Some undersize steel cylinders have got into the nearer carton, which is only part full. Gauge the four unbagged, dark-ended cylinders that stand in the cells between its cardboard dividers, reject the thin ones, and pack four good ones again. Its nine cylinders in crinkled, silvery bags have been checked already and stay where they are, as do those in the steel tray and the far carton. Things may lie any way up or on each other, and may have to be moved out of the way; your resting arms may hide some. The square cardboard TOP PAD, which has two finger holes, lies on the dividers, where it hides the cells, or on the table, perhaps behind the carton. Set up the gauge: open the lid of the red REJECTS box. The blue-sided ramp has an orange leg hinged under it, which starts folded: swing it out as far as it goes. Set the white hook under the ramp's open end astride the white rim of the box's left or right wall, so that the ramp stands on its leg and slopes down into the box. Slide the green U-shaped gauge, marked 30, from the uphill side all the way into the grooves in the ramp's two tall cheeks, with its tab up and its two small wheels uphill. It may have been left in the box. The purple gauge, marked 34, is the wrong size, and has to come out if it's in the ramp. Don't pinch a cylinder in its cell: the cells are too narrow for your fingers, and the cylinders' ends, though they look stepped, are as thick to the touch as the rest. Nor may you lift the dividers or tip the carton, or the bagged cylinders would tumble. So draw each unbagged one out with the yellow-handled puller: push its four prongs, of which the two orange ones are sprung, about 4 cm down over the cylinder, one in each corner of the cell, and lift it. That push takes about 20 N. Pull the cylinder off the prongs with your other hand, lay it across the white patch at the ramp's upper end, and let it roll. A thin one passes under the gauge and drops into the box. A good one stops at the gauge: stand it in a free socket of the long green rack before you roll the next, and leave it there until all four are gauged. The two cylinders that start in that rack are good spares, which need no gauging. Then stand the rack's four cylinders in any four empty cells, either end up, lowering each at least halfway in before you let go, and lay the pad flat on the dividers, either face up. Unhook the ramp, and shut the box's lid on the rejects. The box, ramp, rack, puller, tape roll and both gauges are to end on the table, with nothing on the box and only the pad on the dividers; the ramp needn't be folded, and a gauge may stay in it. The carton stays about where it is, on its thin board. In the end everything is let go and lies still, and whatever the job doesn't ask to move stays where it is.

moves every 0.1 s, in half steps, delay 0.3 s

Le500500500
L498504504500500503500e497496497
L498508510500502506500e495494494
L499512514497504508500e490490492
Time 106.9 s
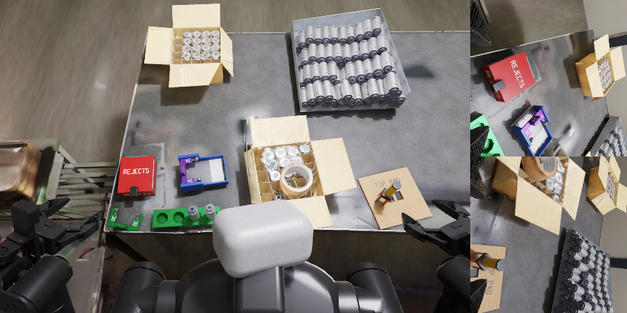C563 R612727329470558576593500537093e598738232 L391725328530556577593502462093e403738232

L499514517497504508500e485486492
L502516523498506510500e485482489
L502520526498506513500e482480486
L506522530498506513500e479476486
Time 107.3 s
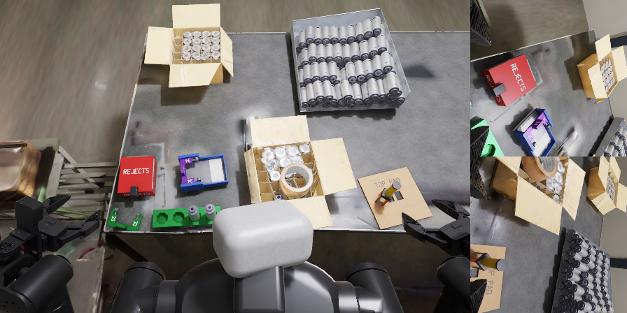C563 R612727329470558576593500537093e598738232 L391727331529558576592506461093e402737231

L510524532498508513500e479474486
L514526533499508511500e477472486
L521526538501508510500e477470486
L524526538502508509500e475466487
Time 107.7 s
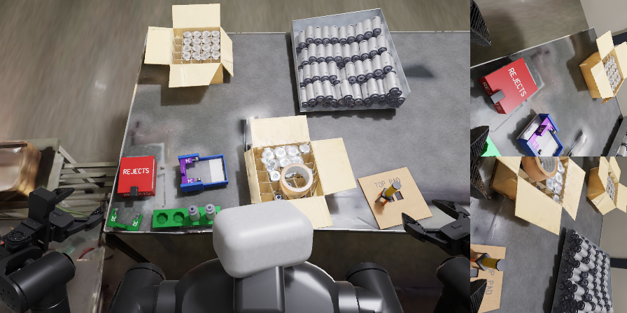C563 R612727329470558576593500537093e598738232 L391730337526561575589514458093e399732228

L529526538503506506500e475466487
L534528537503504503500e475464490
L538528536504504502500e475462490
L540530532504500499500e478462490
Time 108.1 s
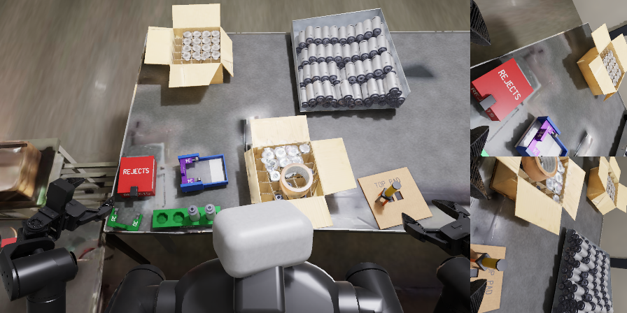C563 R612727329470558576593500537093e598738232 L395734345525560576586521454093e394726226

L538530527503498494500e478462493
L538532525502496493500e476462497
L532534520500492492500e477462499
L531536513499488490500e479462500
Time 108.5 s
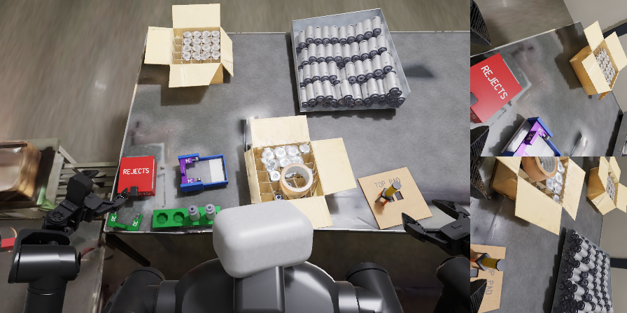C563 R612727329470558576593500537093e598738232 L403739354526556579586523455093e389719224

L524538508498484489500e480464502
L520542504494484487500e480466505
L510546499492482488500e480468508
L502548493491478490500e483468508
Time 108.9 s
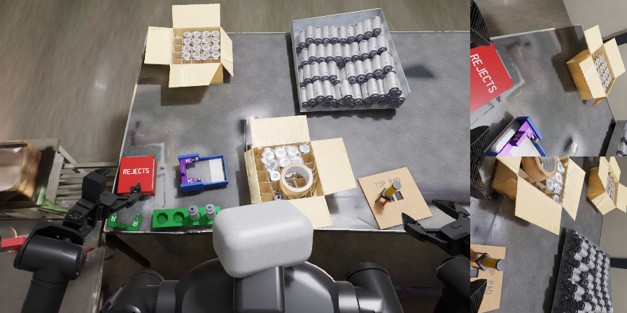C563 R612727329470558576593500537093e598738232 L409744358523553582591518463093e385712224

L499554484486476491500e484470509
L494554481485478492500e485474511
L491552478485478492500e487476509
L487550474485478495500e488478508
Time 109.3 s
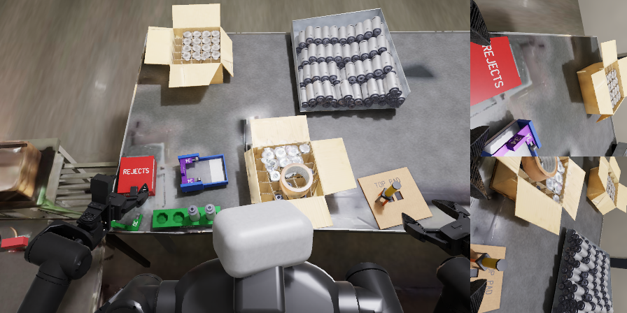C563 R612727329470558576593500537093e598738232 L410753358514555582597508478093e381705225

L487548471485480495500e491480508
L487544471486482496500e491484508
L489540473487484498500e493486507
L493532477489488499500e494490508
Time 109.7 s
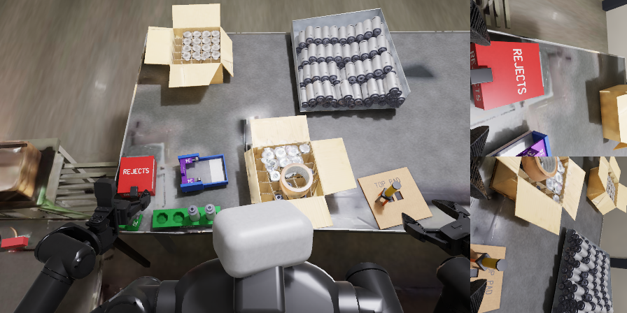C563 R612727329470558576593500537093e598738232 L407762354503563578600502494093e379701227

L494524481492492500500e495494507
L496514490494496500500e497496503
L497508494e499498501
hold
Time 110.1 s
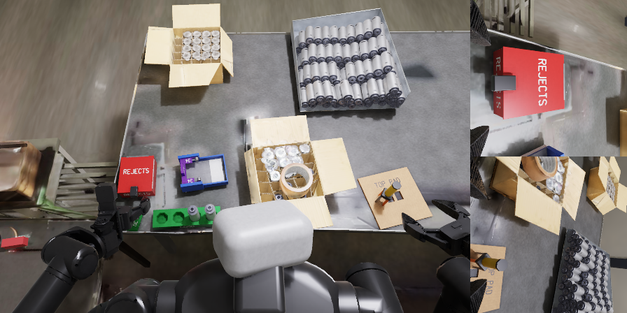C563 R612727329470558576593500537093e598738232 L405769349496569572600501505093e377698228

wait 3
R500500503e503498500
R500498508499496496500e514492501
R498494515496490493500e530480503
R497492524496486490500e542470505
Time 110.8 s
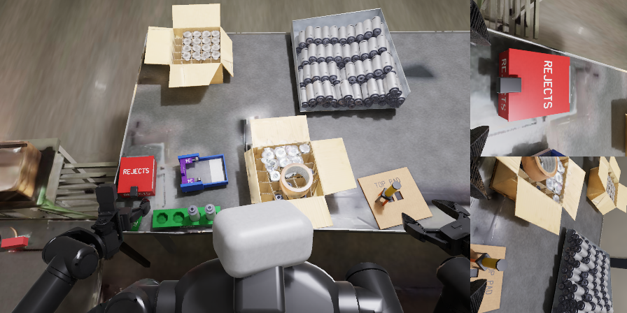C563 R612727329470558576593500537093e599738232 L404771348495570571600501506093e377698228

R496492531495482486500e551460508
R491492538494478484500e560450513
R484490545492476483500e568438519
R476492548490474482500e572426526
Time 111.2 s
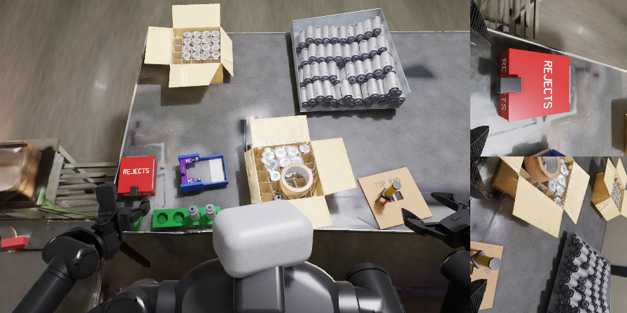C563 R611725333468561572590495544093e605733233 L404771348495570571600501506093e377698228

R468494551490472482500e571416533
R459496553490470482500e566410540
R451502553487470482500e560402551
R442506552485470484500e552396561
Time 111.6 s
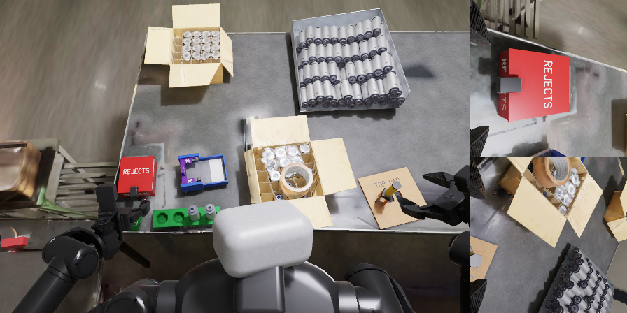C563 R607723343464569563579487560093e619720238 L404771348495570571600501506093e377698228

R434512549487470485500e542394567
R428518546485472487500e529394574
R422524539484476488500e517394582
R419528536485478489500e504398585
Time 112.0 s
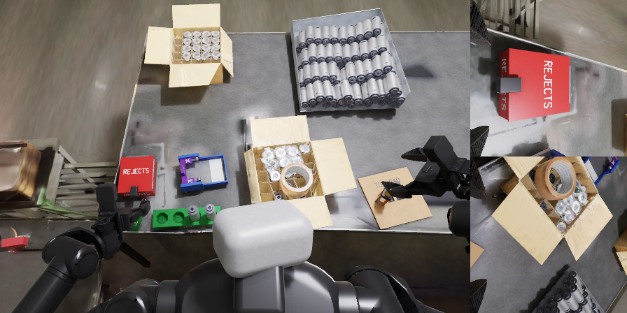C563 R596723354460578549562484576093e630700249 L404771348495570571600501506093e377698228

R418532529483480491500e491404589
R420536524483484491500e480414591
R420538522485486492500e472420588
R426538516488488492500e465428583
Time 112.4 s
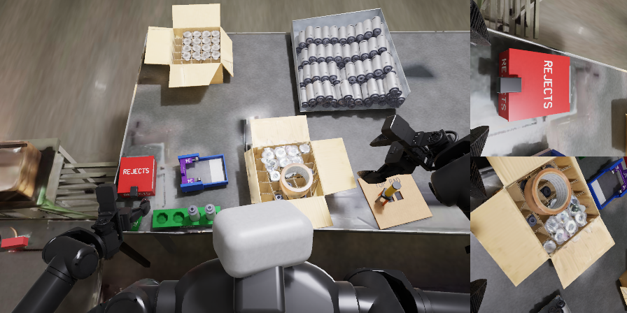C563 R579727362459585534547488587093e633678266 L404771348495570571600501506093e377698228

R431536514488492492500e459440577
R437538508488494492500e455450573
R442536507492496494500e457460563
R452532503493498495500e461470552
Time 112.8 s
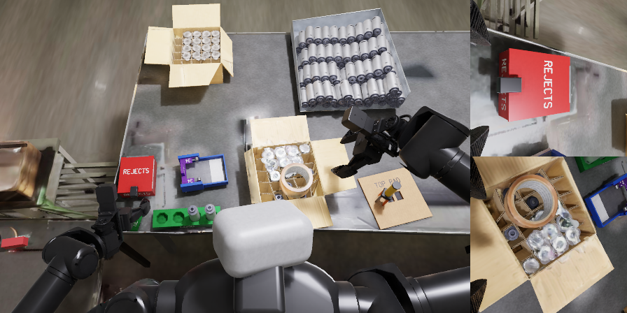C563 R562734367461590521538495592093e627662283 L404771348495570571600501506093e377698228

R463528501493498495500e465478542
R474522502494498497500e473484533
R486514502e484492518
R496506501e494498508
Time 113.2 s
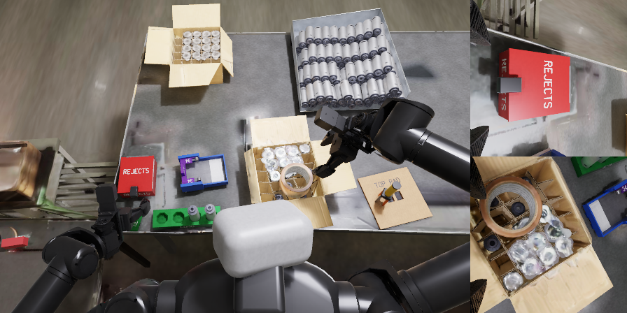C563 R551740368464592515535499593093e619654295 L404771348495570571600501506093e377698228

hold
hold
hold
hold
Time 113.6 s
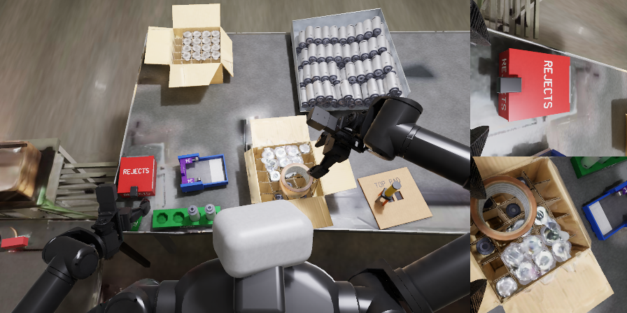C563 R548742368465593513535500594093e616653299 L404771348495570571600501506093e377698229

L501516516500500500495
L500532530500500500495
L498538534500500500495
L497538532500500500490
L498524518500500500490
L500508506500500500490
L501500501501500501490
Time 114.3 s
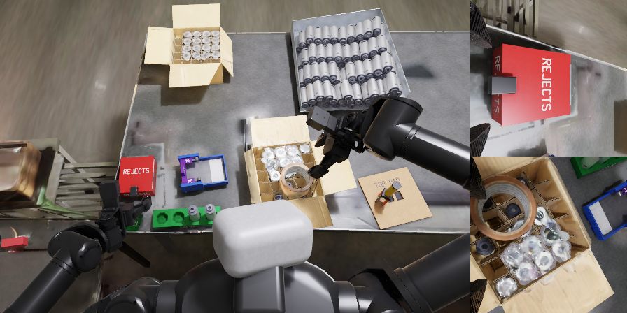C563 R548742368465593513535500594093e616653299 L404777354495570571600500507087e375698235

L500498503501500501490
L503498503500500500490
L503498503501500499490
L501498501501500499490
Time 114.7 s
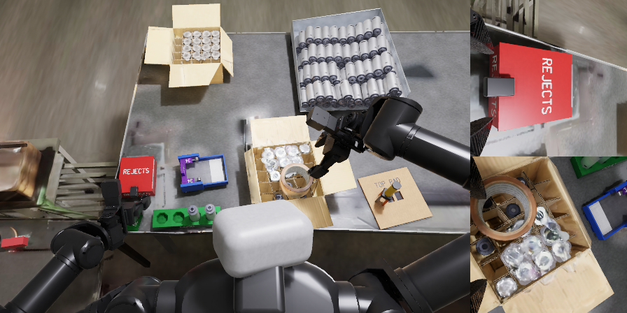C563 R548742368465593513535500594093e616653299 L404779355494571571600501507075e374699238

L500498500500500500490
L500498500500500500490
L499498501500500500490
L500500500500500500490
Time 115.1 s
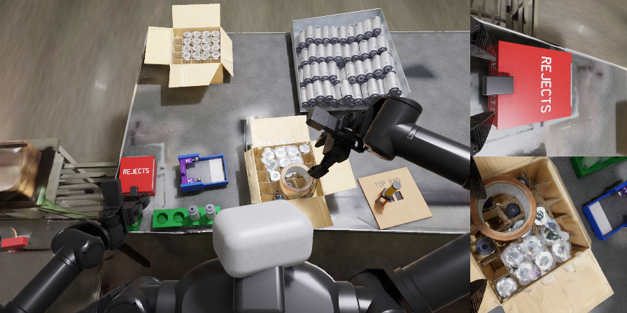C563 R548742368465593513535500594093e616653299 L404779355495570571600501507062e374699239

L500500500500500500490
L500500500500500500490
L500500500500500500490
L500500500500500500490
